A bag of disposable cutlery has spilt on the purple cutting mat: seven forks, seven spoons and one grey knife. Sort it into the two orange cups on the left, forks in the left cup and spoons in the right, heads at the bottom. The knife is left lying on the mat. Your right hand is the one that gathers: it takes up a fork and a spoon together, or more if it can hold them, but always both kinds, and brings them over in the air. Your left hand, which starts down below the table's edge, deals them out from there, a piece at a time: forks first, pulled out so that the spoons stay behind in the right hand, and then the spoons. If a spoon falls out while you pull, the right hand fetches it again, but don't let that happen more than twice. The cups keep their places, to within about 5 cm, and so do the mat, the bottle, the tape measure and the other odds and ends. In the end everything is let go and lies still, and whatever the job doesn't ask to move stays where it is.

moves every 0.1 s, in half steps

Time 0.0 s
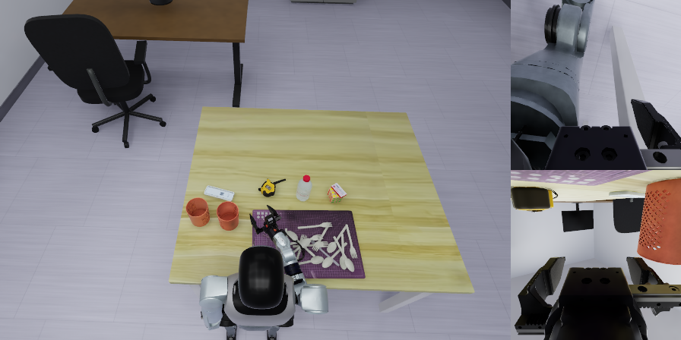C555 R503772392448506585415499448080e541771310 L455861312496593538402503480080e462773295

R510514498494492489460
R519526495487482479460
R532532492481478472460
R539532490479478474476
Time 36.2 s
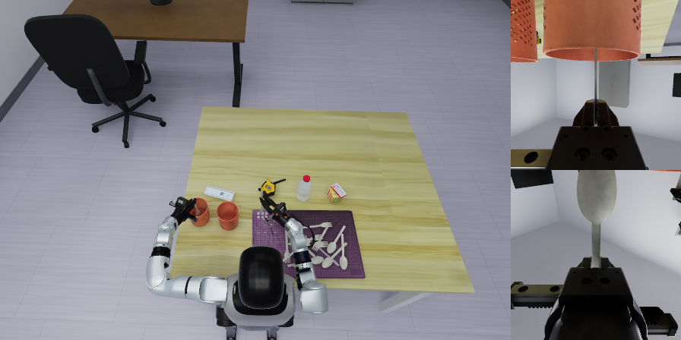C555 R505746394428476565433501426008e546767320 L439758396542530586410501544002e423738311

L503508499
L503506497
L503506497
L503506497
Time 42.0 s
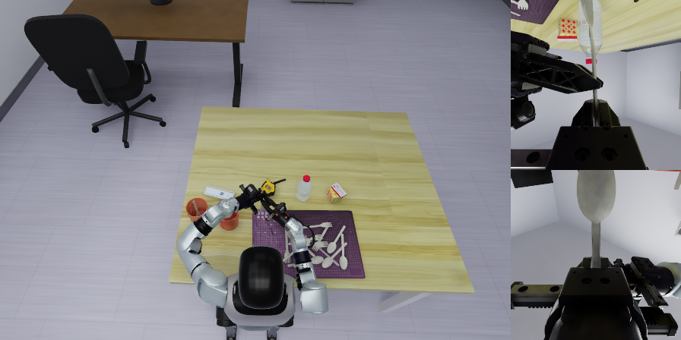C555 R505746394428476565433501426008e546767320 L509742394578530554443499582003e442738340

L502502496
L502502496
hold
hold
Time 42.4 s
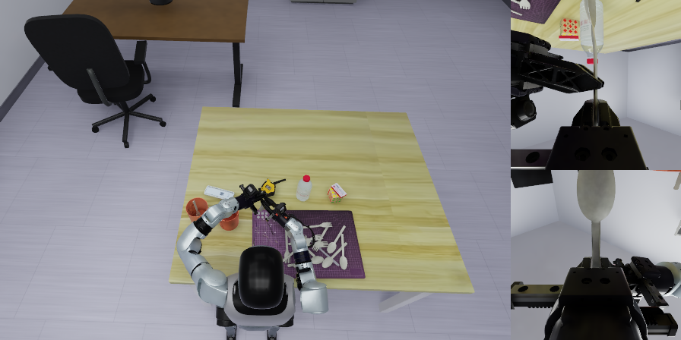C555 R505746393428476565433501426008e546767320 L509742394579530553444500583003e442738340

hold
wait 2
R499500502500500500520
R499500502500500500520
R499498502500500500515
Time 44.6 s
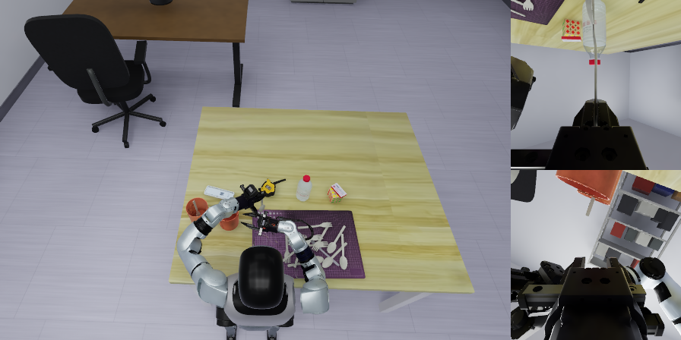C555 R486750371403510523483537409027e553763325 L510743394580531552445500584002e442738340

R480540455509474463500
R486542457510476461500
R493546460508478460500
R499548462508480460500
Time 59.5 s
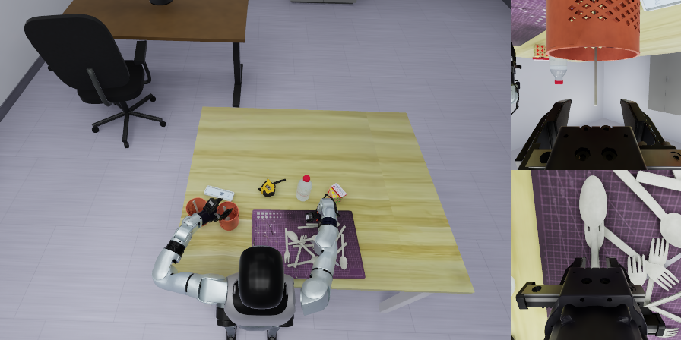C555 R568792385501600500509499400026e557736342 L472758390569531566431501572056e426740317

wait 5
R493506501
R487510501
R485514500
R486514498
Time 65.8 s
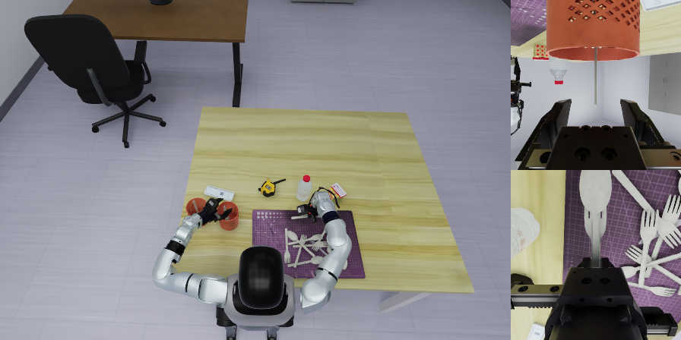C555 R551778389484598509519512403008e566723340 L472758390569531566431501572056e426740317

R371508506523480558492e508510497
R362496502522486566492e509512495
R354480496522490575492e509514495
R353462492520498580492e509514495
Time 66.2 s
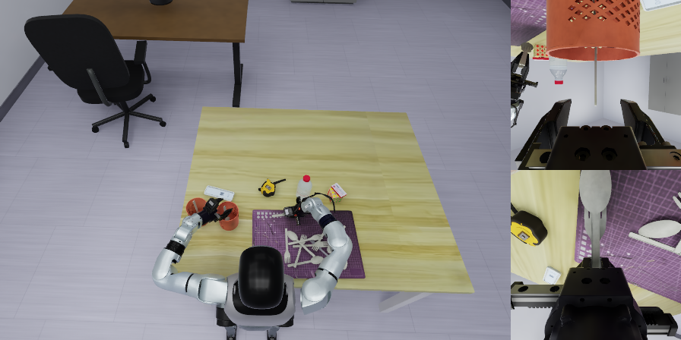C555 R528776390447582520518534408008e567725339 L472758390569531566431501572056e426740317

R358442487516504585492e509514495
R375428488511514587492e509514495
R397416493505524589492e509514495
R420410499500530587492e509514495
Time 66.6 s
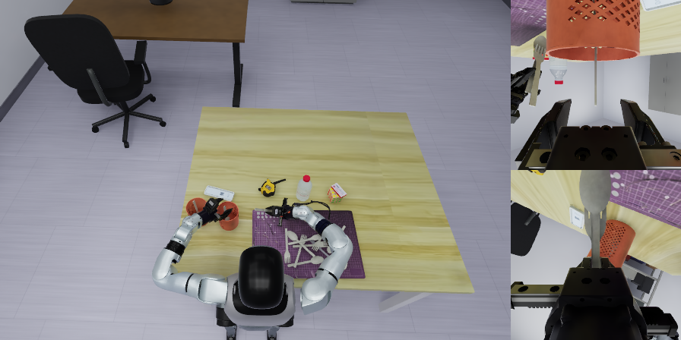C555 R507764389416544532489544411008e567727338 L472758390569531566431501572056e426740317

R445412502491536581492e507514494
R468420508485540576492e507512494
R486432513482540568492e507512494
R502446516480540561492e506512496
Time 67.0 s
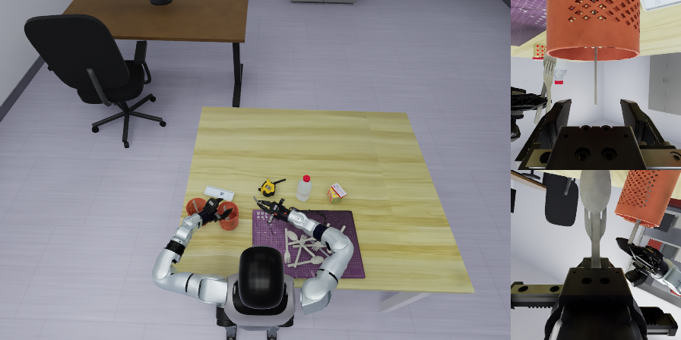C555 R502751391414510550453526415008e568729338 L472758390569531566431501572056e426740317

R513464516479538550492e507512494
R516474513478532541492e506508496
R517486512481524529492e504508495
R512492507487516521492e503506497
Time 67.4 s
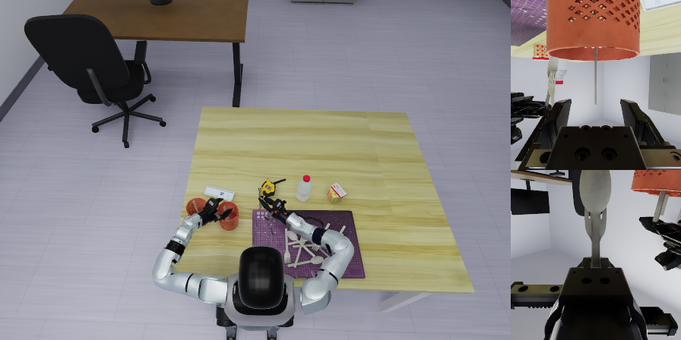C555 R504747393424499565436506424008e569730337 L472758390569531566431501572056e426740317

R508498501493508512492e503504497
R504494500497504507492
hold
hold
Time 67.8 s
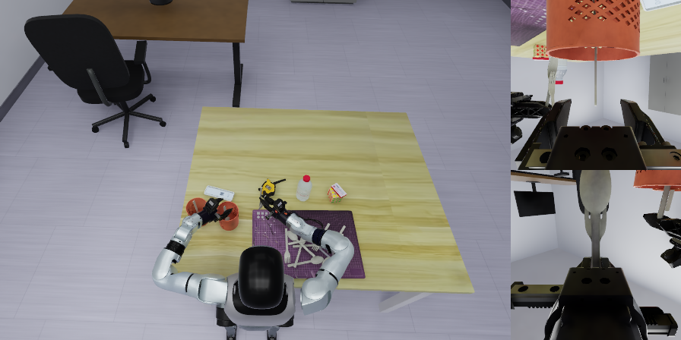C555 R504747394425498566434503425008e569730337 L472758390569531566431501572056e426740317

hold
hold
hold
hold
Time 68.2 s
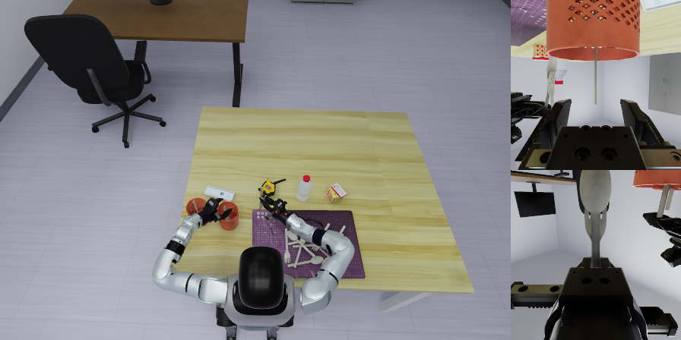C555 R505747394425498567433502425008e569730337 L472758390569531566431501572056e426741317

hold
L505496504e503502503
L517486512502500496500e506504516
L534472523501502492500e513504530
L553460529499502491500e520502545
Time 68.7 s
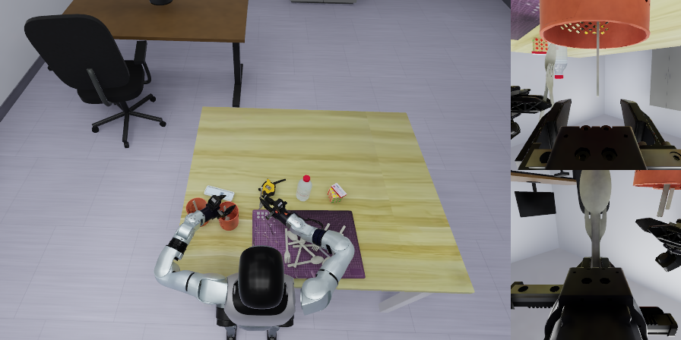C555 R505747394426498567433502426008e569730337 L476754393570528566432501573056e428741321

L570456530495506491500e528498557
L584452523494508493500e536492563
L593450516493512497500e542484566
L596450504495514502500e544476565
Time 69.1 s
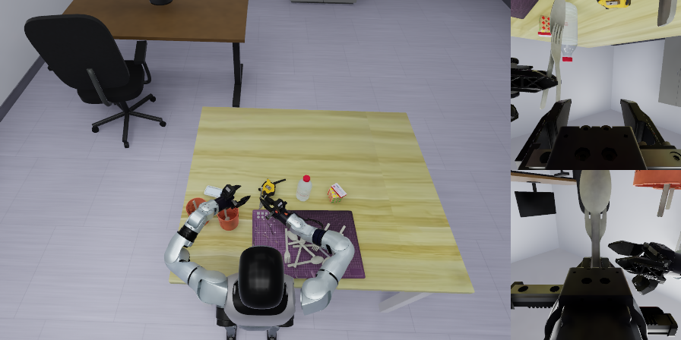C555 R505747394426498567433501426008e569730337 L492742397576525561437503577056e434739332

L594454494494516508500e545470558
L582464487495514511500e541468548
L564476484497512512500e533472536
L540488489497508507500e522480520
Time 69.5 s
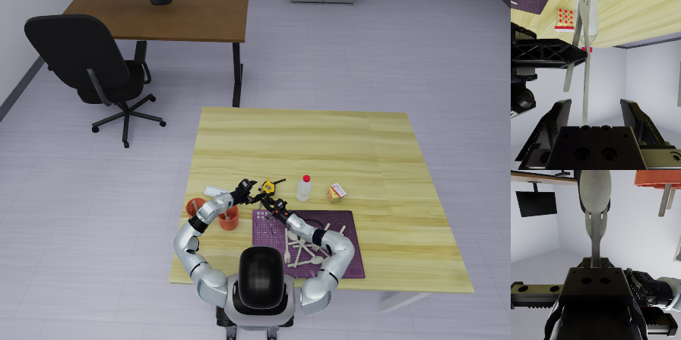C555 R505747394426498567433501426008e569730337 L506735395579529554444500583056e440734340

L520498493498504506500e511490511
L508500497
L505500498
L505498498
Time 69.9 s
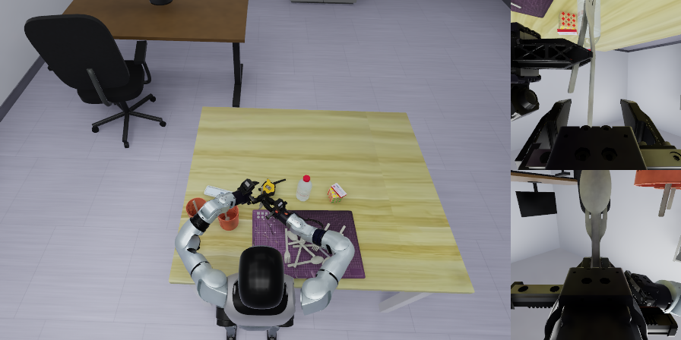C555 R505747394426498567433501426008e569730337 L507735395579531553444500583056e441734341

L505496498
L505496498
L505498498
hold
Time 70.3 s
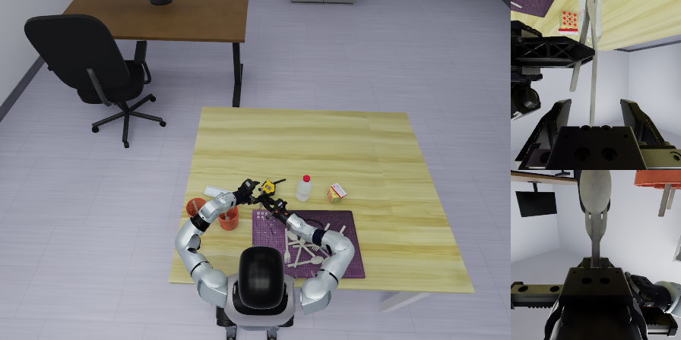C555 R505747394426498567433501426008e569730337 L507735395579531553445500583056e442733341

hold
hold
hold
L500500500500500500460
L500500500500500500460
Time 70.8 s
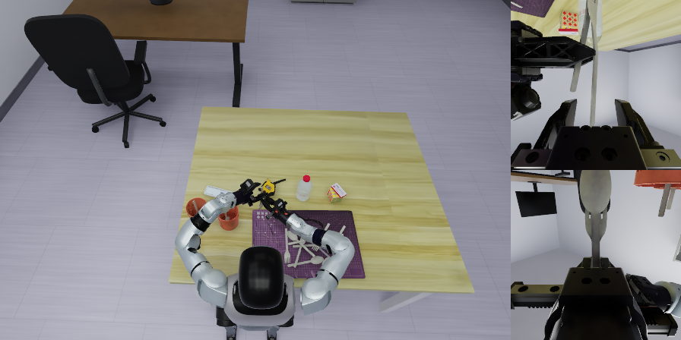C555 R505747394426498567433501426008e569730337 L507735395579531553445500583033e442733341

L500500500500500500460
L500500500500500500477
L499500502500500500493
hold
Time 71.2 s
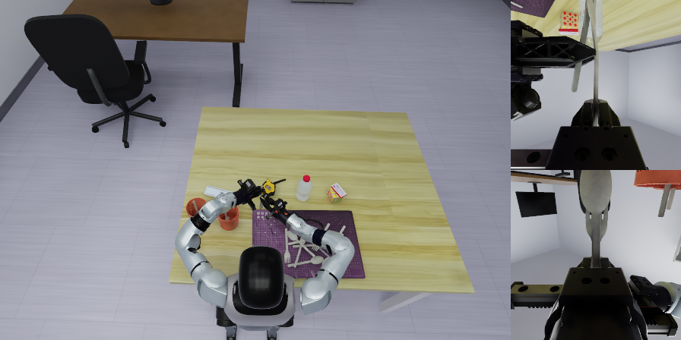C555 R505747394426498567433501426008e569730337 L508735395579531552445500583004e442733341

hold
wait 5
L491488511e501490503
L472460529e504466506
L453434545e505446509
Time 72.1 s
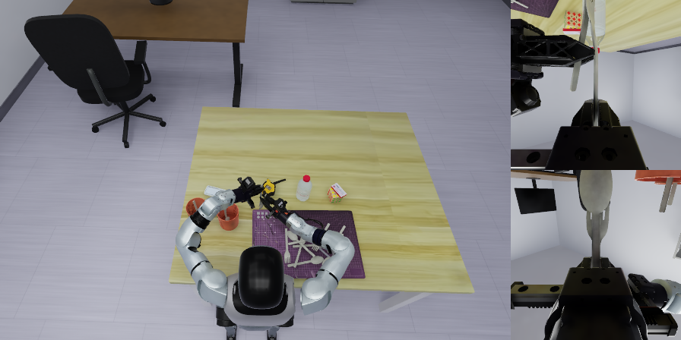C555 R505744394426494567433501426009e569730337 L507732395582533547449502586004e442730342

R500510500 L447432547503494499498e504450506
R503522499496500494492 L452452541507488499498e500470500
R503534497492500492492 L462468534510484498498
R504512500 L487490505
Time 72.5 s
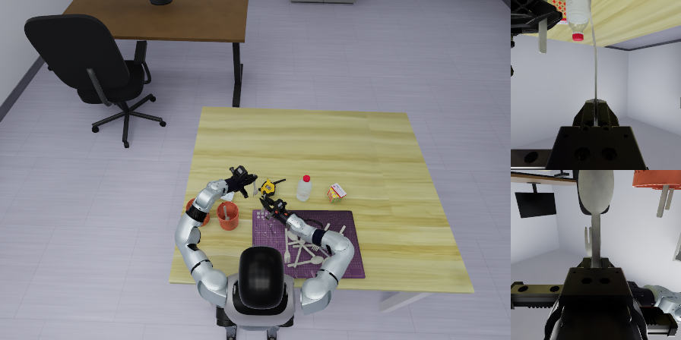C555 R505747393426498567433501426008e569730337 L501725402580531552445500583002e443725343

hold
hold
hold
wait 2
L488500502501496498500e493502495
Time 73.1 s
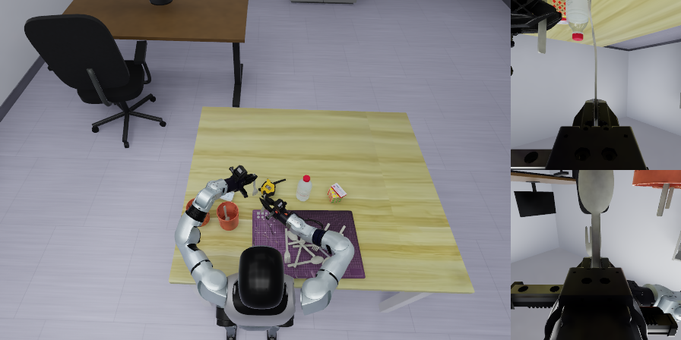C555 R505747393425497567433501425008e569730337 L500725402579531553445501583002e442725342

L456504507498488495500e478508484
L411508510494480489500e459514468
L371508508494470484500e444516448
L345504497496464483500e436512431
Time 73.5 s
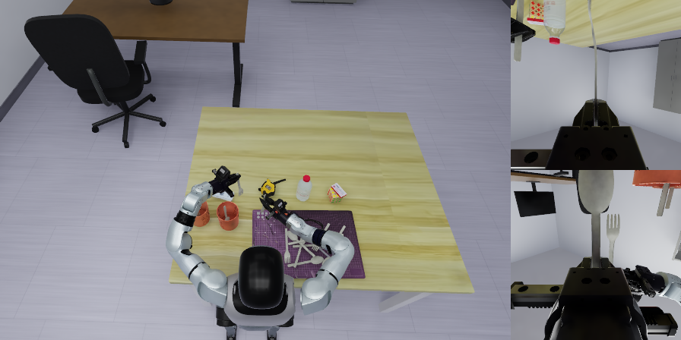C555 R505747393425497567433501425008e569730337 L480728404570530564431506572002e435726335

L338496481499462487500e437502419
L345486466503462493500e444490411
L362476456504466500500e457476412
L388470452504472506500e471466420
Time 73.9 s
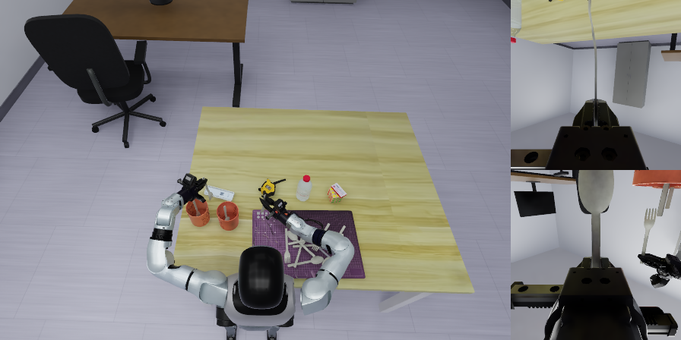C555 R505747393425497567433501425008e569730337 L450727399551530581415506552002e425725320

L419466455505480509500e484462435
L448470463504486510500e493468451
L475478476504494506500e497478471
L491486490e499490487
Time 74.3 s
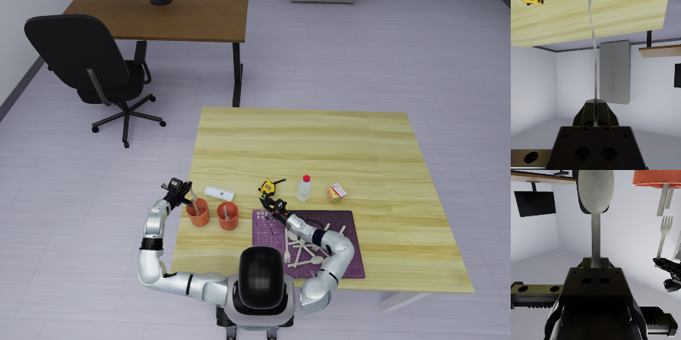C555 R505747393425497567433501425008e569730337 L440723393542531585410500544002e423719311

L499494497
hold
hold
L498504499
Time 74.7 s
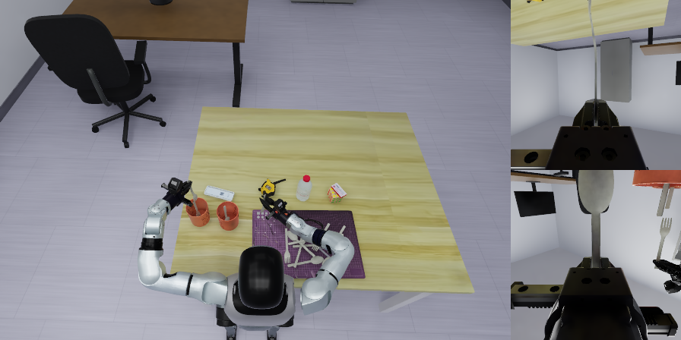C555 R505747393425497567433501425008e569730337 L441722393542530585410499545002e423719311

L498504499
L498504499
L498504499
hold
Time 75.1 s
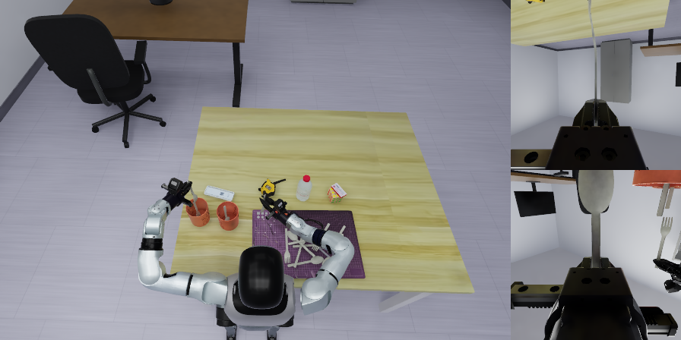C555 R505747393425497567433501425008e569730337 L441723393542531585410500544002e423719311

hold
hold
hold
L498508504e499504502
L495534513e498516506
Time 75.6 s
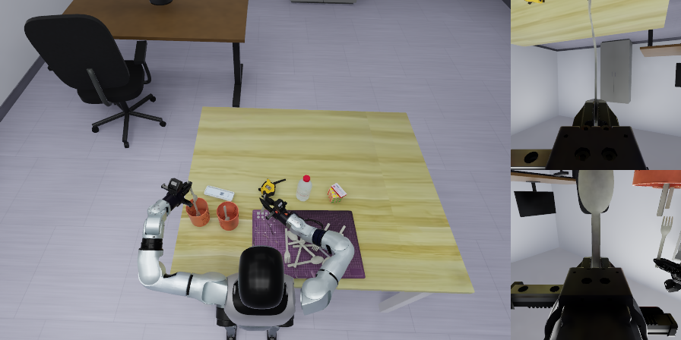C555 R505747393425497567433501425008e569730337 L440723393543531585410501545002e423720311

L492570523499498502500e498534510
L488606528e498550510
L491624522e498560506
L496626509e501564498
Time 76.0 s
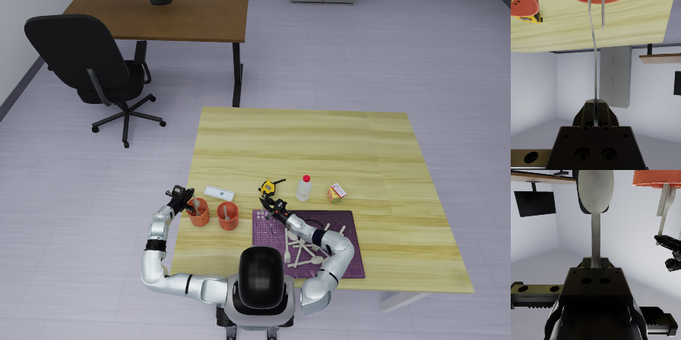C555 R505747393425497567433501425008e569730337 L439743396542532585410503544002e423728312

L501616498505500504500e503562493
L506592492505502504500e505550489
L506558492505502504500e503532493
L504526495e502516496
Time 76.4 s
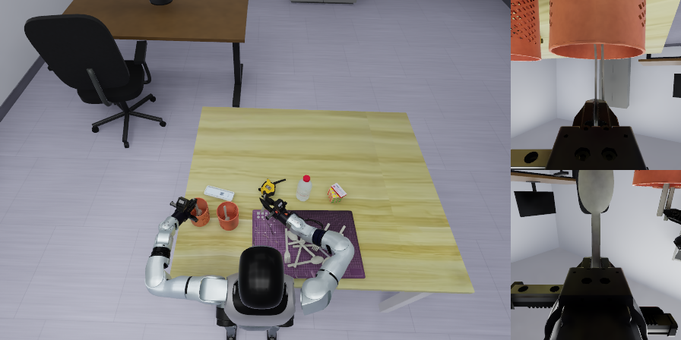C555 R505747393425497567433501425008e569730337 L439758395542530586410501544002e423736310

L503512499
L503512499
L503510497
L503510497
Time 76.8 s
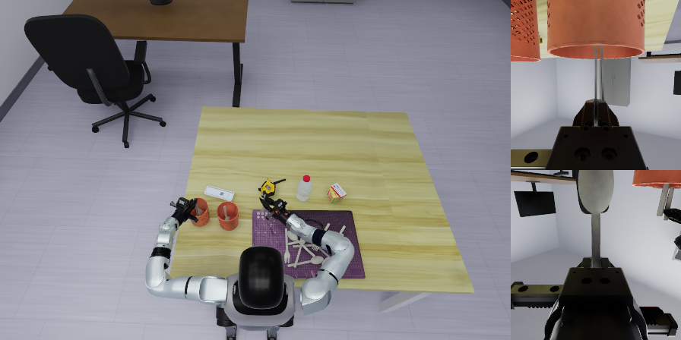C555 R505747393425497567433501425008e569730337 L440758395542530586410500544002e423737310

L503510497
L503510497
L501510498
L501510498
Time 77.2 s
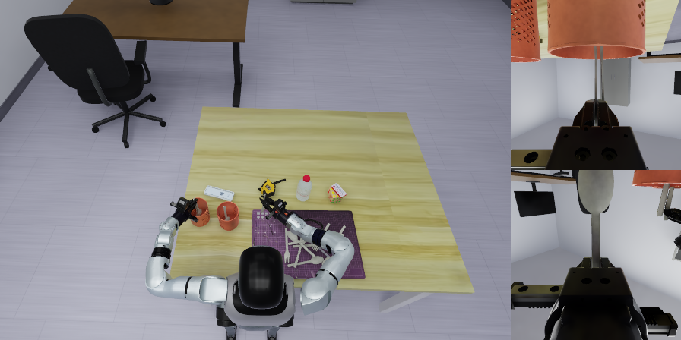C555 R505747393425497567433501425008e569730337 L440758395542530586410500544002e423737310

L501508498
L501506498
L501504498
L501504498
L500504500
hold
hold
L498504499
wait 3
L500502500500500500540
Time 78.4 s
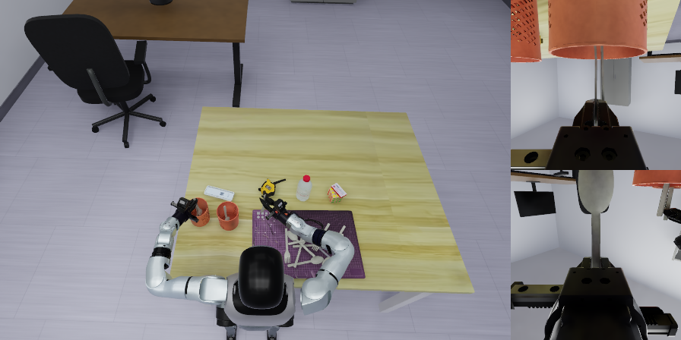C555 R505747393425497567433501425008e569730337 L440758395542529586410500544007e423737310

L500502500500500500540
L498502499500500500540
L498500499500500500525
L500498500501500498512
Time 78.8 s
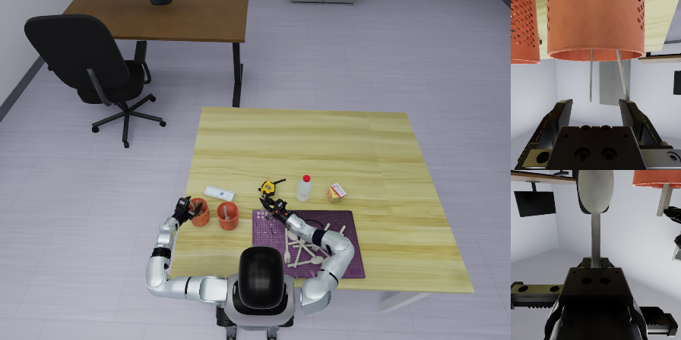C555 R505747393425497567433501425008e569730337 L439758395542530586410499544054e423737310

hold
hold
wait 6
L510496502501502498500e501502503
L535492510501506494500e503506512
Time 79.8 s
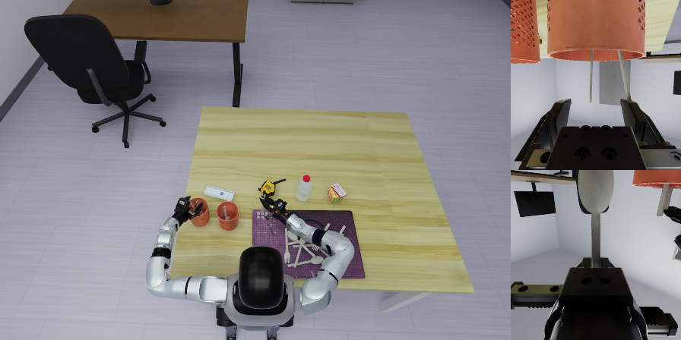C555 R505747393425497567433501425008e569730337 L440758395542529586410500544056e424738311

L575482519498512488500e508512527
L613470524498520484500e514514543
L646460519498528484500e520512554
L665442510500534489500e527506564
